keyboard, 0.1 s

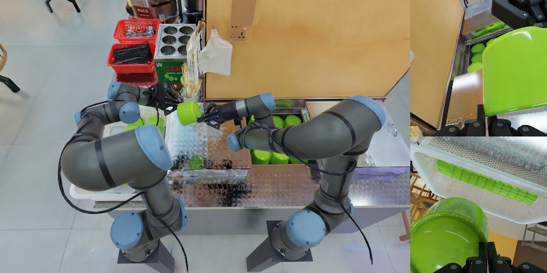R -21 845 654, -91 41 -1, 15 31 -94, 4. L -107 848 747, 82 53 22, 1 37 -93, 6. Camera 1188, 0 83 56, 100 0 0

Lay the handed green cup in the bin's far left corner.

R> d5 r2 z18 L> a6 f1 q1 j1 x6
